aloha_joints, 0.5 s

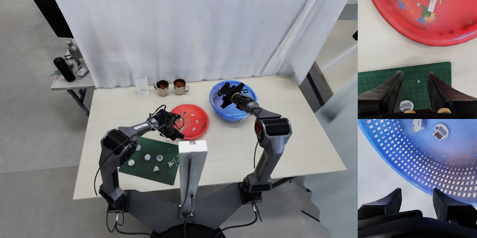R joints 0 107 -64 -72 -2 25, 507 -283 156, 78 3 -62, -48 66 -58, 49. L joints -41 110 -72 1 51 -15, 290 54 76, 8 -5 -100, -44 -90 1, 36. Camera -161 35 972, 53 -3 -85, -6 -100 0
[-0.712, 1.928, -1.253, 0.012, 0.885, -0.258, 0.36, 0.008, 1.865, -1.119, -1.264, -0.028, 0.429, 0.49]

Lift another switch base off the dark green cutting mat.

[-0.730, 1.761, -0.960, 0.003, 0.832, -0.421, 0.37, 0.077, 1.819, -1.038, -1.080, -0.226, 0.260, 0.50]
